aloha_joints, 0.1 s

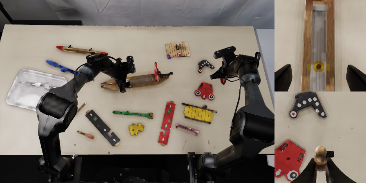R joints -16 105 -75 -1 48 -33, 394 -404 128, 30 -12 -95, 30 -93 21, 11. L joints -24 122 -85 -36 47 80, 388 22 64, 7 -49 -87, -99 -15 1, 68. Camera 7 2 933, 34 -2 -94, 0 -100 2
[-0.417, 2.129, -1.484, -0.626, 0.823, 1.392, 0.70, -0.274, 1.841, -1.306, -0.020, 0.830, -0.581, 0.12]

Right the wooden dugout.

[-0.417, 2.129, -1.484, -0.626, 0.823, 1.392, 0.71, -0.301, 1.839, -1.277, 0.009, 0.826, -0.539, 0.00]
